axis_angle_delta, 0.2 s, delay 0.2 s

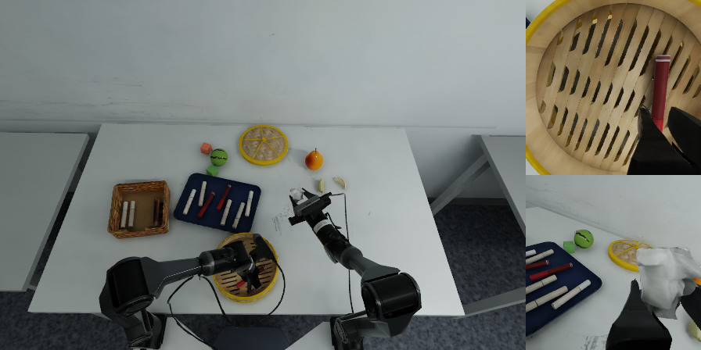R 376 -155 181, 87 44 -24, 48 -86 16, 43. L 161 0 72, 10 -11 -99, -82 -58 -2, 24. Camera -103 -31 1045, 54 -1 -84, 1 -100 2

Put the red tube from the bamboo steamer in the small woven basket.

right position: 0.0 0.0 0.0; gripper: 3.8
left position: -0.5 -0.2 -0.4; rotation: 0.27 0.96 -0.11 0.7; gripper: 2.3
